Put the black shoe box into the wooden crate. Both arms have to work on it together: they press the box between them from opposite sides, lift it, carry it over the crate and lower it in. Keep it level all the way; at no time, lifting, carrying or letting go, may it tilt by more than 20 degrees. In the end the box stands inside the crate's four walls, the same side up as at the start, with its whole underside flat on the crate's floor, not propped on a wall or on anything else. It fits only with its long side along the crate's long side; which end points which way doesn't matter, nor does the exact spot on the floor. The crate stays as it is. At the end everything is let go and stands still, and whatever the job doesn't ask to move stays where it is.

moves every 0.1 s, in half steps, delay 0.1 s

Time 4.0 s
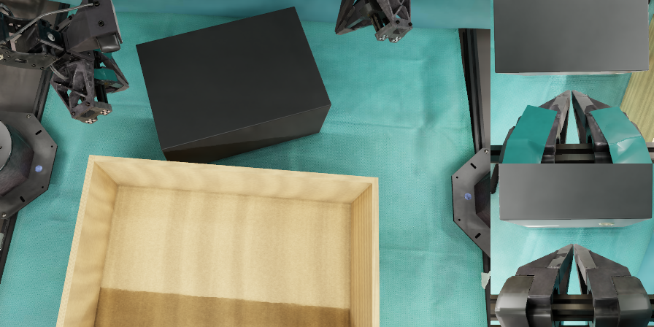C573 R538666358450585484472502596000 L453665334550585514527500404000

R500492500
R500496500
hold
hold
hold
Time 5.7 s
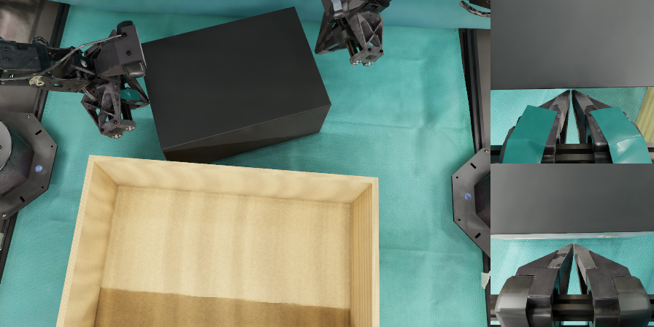C573 R531683359447584488474498596000 L457685335551585514527500404000

R471512464496498494500 L514494503
R467504464496496496500 L518486505
R461496459496496498500 L522478504
R450488452496494498500 L527472506
R444482444498492500500 L529464508
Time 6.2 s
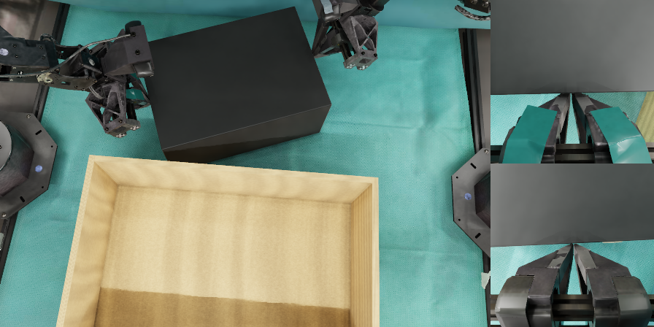C573 R530683357450586488478501597000 L458685336546588513527500404000

R437472437498488502500 L533456508503498492500
R437450437498488504500 L531432508503498490500
R437430433496486506500 L531412508503500488500
R439394430499486510500 L528378504505502484500
R438366428499484512500 L526352504505500482500
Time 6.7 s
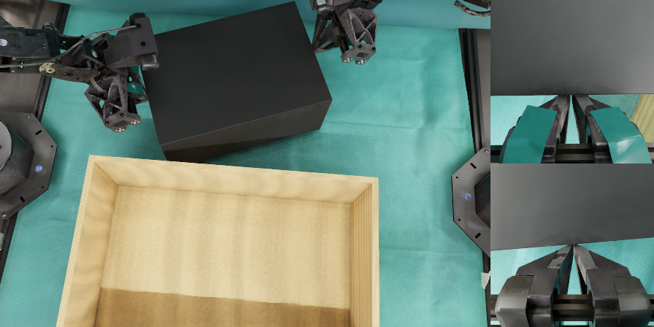C573 R530676358454588489480502598000 L457678336542590512528500404000

R440348428499484512500 L526334504505500482500
R440390426499482510500 L524376504505500484500
R438388424499482512500 L524374504507500483500
R439376414499484510500 L522362496505502484500
R439398414499484512500 L522386496505502484500
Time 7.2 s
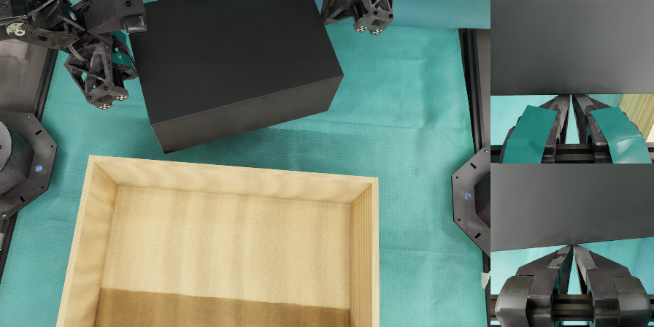C573 R530653358454588490482502598000 L458655336543589513528501404000

R443392406497482512500 L519382489505502484500
R445410386497484512500 L518402469503506488500
R445432390497484512500 L518426471503506488500
R449444378497484512500 L517440461503508486500
R452450371497488510500 L517442455503508488500
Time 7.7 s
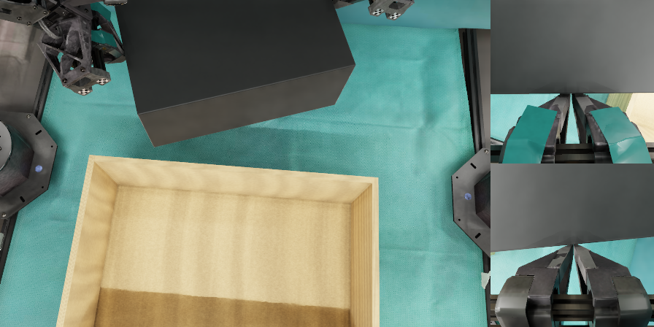C573 R531639351453588493484500599000 L458641332545588513526501403000

R453458379495486510500 L517448463503506488500
R456474373495486510500 L517460455503508488500
R462488365495490510500 L516470449503508488500
R465490352495492508500 L513470439503510488500
R463490378495490508500 L515474457503508490500
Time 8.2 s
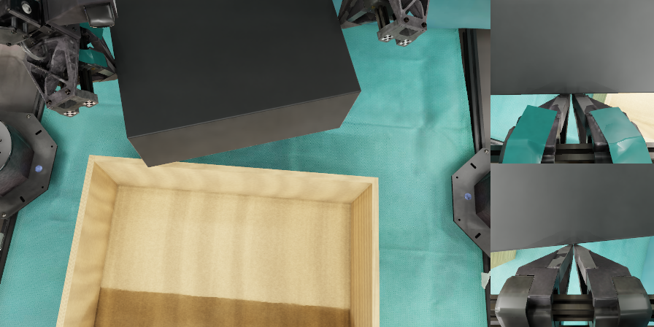C573 R531634336452588495489499599000 L457636320546588509520500402000

R465494382495490508500 L515476459503508490500
R467500384495496508500 L517476455503508488500
R470500372497496508500 L516478443503510488500
R468500396497492508500 L517476459503508488500
R470500400497494508500 L517476461503506488500
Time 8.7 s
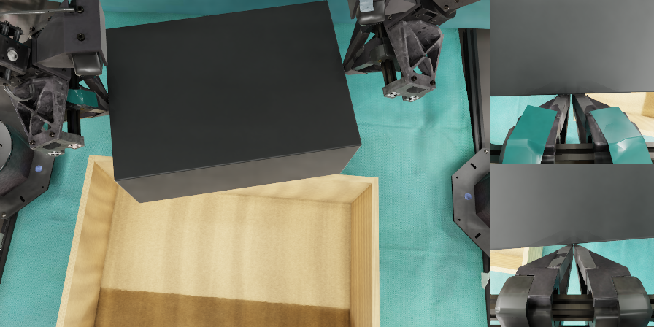C573 R531633318452587496491499600000 L456636307547588505511499401000

R472502398497500508500 L519478458505504488500
R473500386499500508500 L520478448505508488500
R473502410499496508500 L521480464503506490500
R473502414498496506500 L522480466503504490500
R473504414500502506500 L523482462505504490500
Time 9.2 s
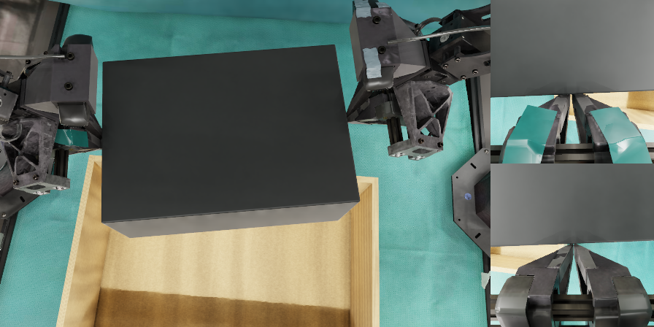C573 R531633303451587498496500600000 L456636297547588502505499400000

R472504400501504508500 L524480448505506488500
R474504422501498508500 L523480466505504488500
R472506426503500508500 L526480468505504488500
R470508426503506508500 L527484464503504486500
R469510412502506506500 L528486452503506486500
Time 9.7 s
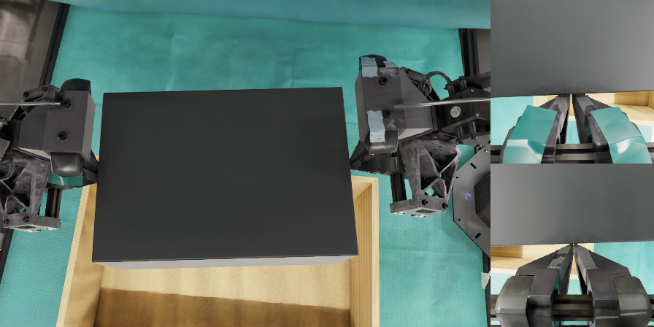C573 R531633286451587500503502600000 L455636285546589499499500400000

R469510434504500506500 L527482466503502486500
R468518442505502508500 L530492470503502486500
R466528446505508508500 L532504468501502486500
R463538435507508508500 L533514457501504484500
R465530459509504507500 L532508473501502484500
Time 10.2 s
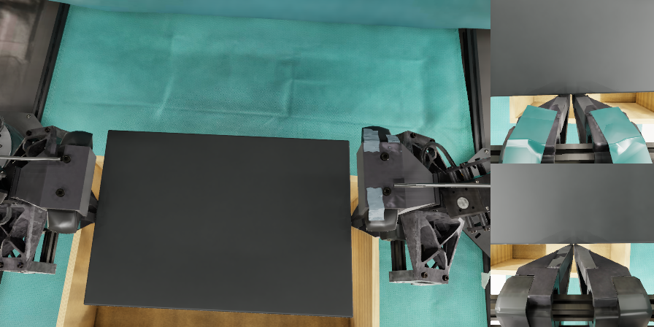C573 R531638269452588500506504600000 L455640273546589496493499400000

R462546479509502509500 L533526491503500484500
R461564493509504509500 L532546500505498486500
R459578491509506509500 L534562497505498486500
R460554501509504511500 L535538505505498486500
R461554509509502511500 L535538513503496486500
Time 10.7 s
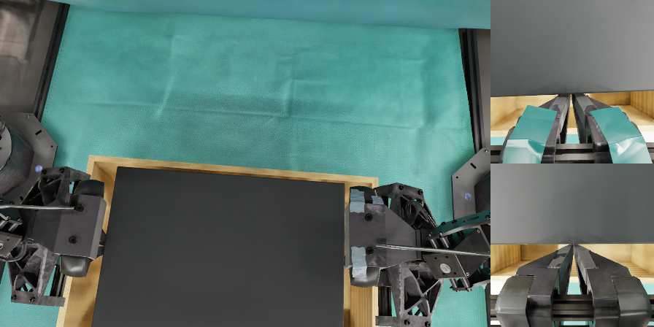C573 R531650261453588501508503600000 L455652267545589494490499401000

R459564517509502511500 L535550517503496484500
R461578517509500511500 L535564517503496484500
R461552519509500511500 L535538517503496484500
R461552519507500514500 L537536517503496484500
R461562517507500514500 L537546517503498484500
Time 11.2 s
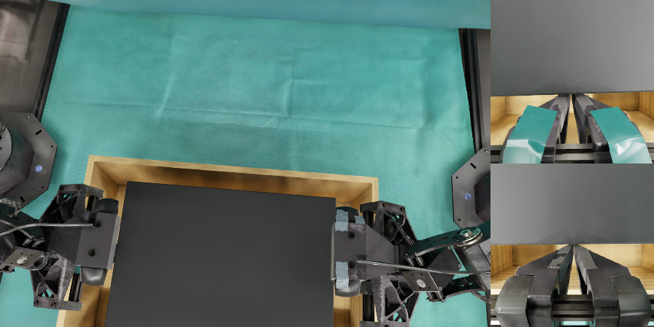C573 R531664261454589502509502600000 L455666266546589496491500400000

R459564515507500514500 L537550515503498484500
R463556515507498512500 L533544516501498484500
R469552512507498512500 L529538512501500484500
R469530512505498514500 L531516514501500484500
R473520510505496512500 L525506512501500486500
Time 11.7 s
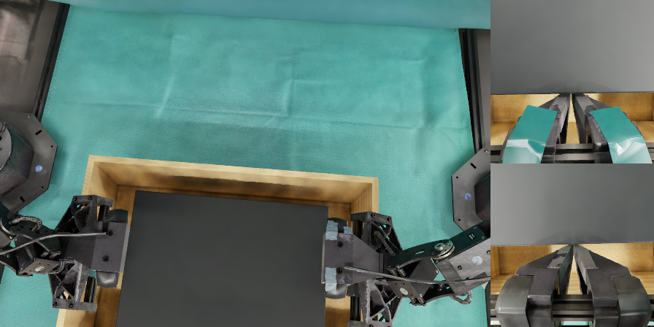C573 R531678261453588504511501599000 L455680267547588497492500400000

R478516506505496512500 L519504509501502488500
R484514503505496512500 L511506509501502488500
R494518500505494510500 L505504508501502488500
R494512498504494506500 L506498506501502490500
R504512496504494504500 L500494506501502492500
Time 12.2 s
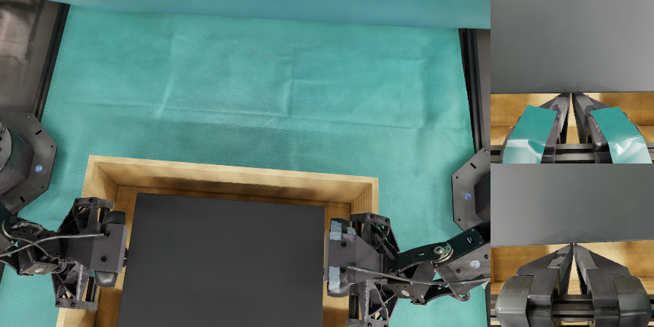C573 R530680262449586505511501599000 L454683267549587497492501400000

R510512493504494502500 L494492506502502494500
R514512493504494502500 L492492505502502494500
R518502495504496500500 L486486505
R522494496506496500500 L480480506
R518498497506496498500 L482486505
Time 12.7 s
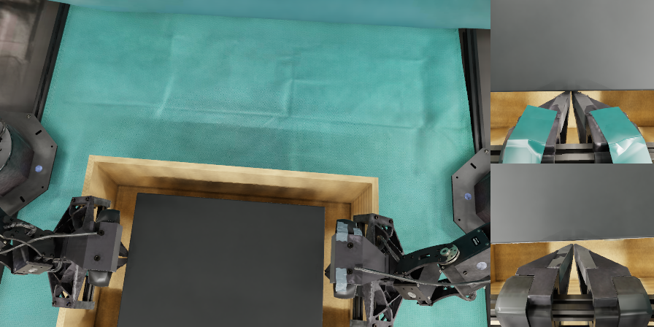C573 R532679261448585505511501599000 L454680267552585497493501400000

R512506497504496498500 L486494503
R506510498 L492500503
R506512498504496500500 L492502503
R504510500504496500500 L492504503
R504510498504496500500 L494504504
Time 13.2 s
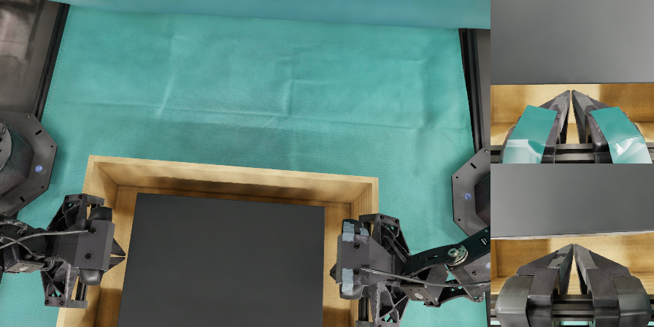C573 R532678261448585505511501599000 L453679267552585497492501400000

R506510498504496500500 L498502502
R504508498
R502506500
R500504500
R502504500
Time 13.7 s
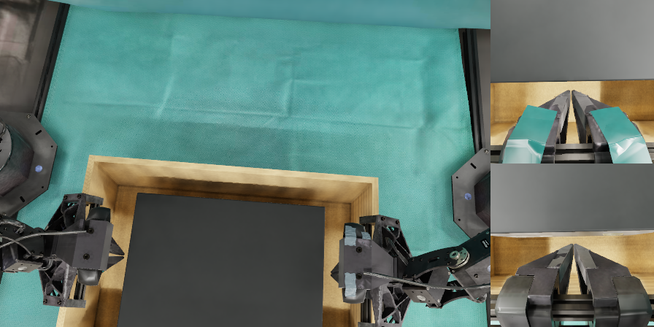C573 R533679261447585505509500600000 L452679268552585497492502400000

hold
hold
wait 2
R504478500500500498540 L494476500498500500540
R510452499500500498540 L488452501498500500540
R516412497498500502540 L482416499498500500540
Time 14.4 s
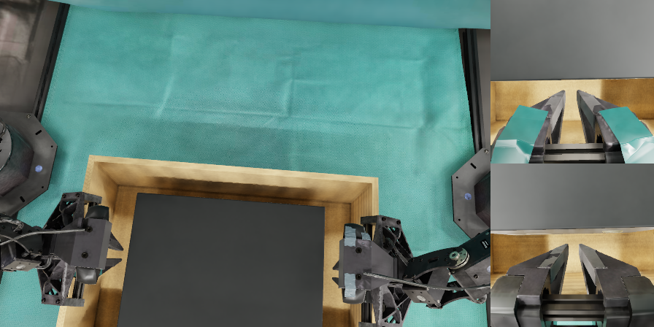C573 R535678261450586506510498600031 L451677269552586498492502400031

R519382493496500504536 L479390494498500498536
R523372492496500504523 L477378494498500498523
R523370492498500504509 L475378494498500498510
R514410497 L486418495
R506450498 L496458494
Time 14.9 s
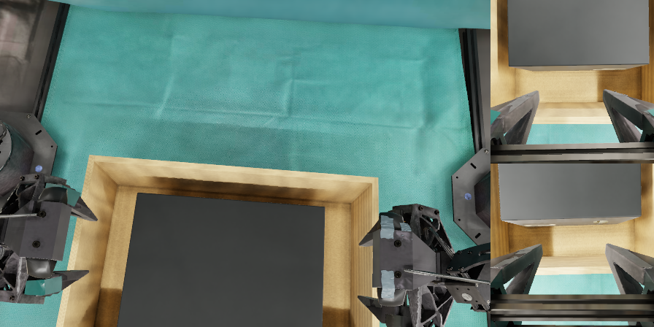C573 R540656260449586507510498599066 L446655269552585498492502400066

R498476498 L504484494
R498484496 L503488492
R496484496 L505488492
R496484496 L504490494
R498486498 L504494494
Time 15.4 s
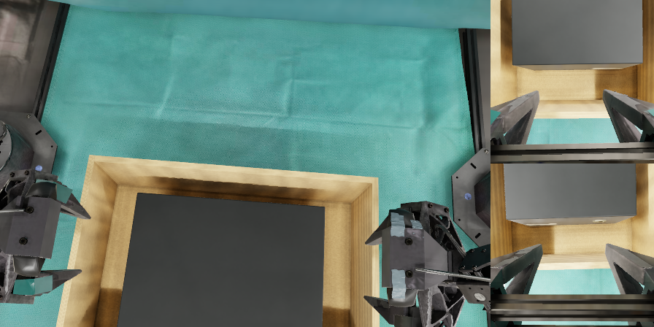C573 R539654260449586506510499600066 L446653269553585497492502400066

R500492498 L502496496
R500496500
hold
hold
hold
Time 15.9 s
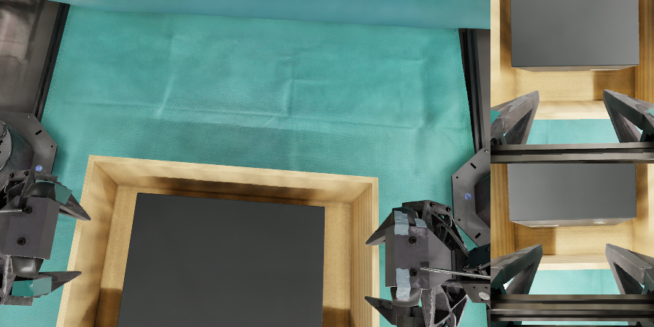C573 R539653260448585506510499600066 L446653268553585497492501400066

hold
hold
hold
hold
hold
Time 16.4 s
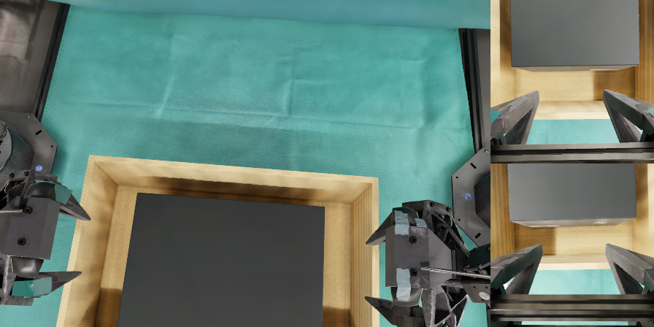C573 R539653260448585506510499600066 L446653268553585497492501400066

hold
hold
hold
hold
hold
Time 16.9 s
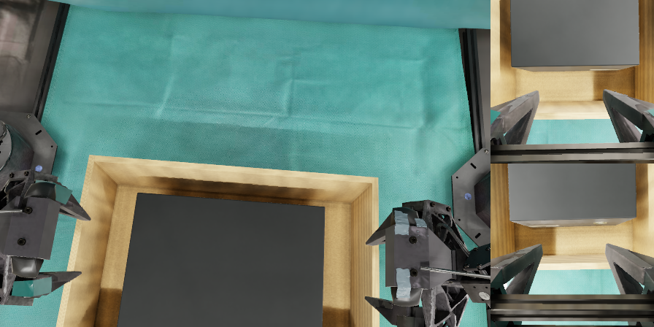C573 R539653260448585506510499600066 L446653268553585497492501400066

done
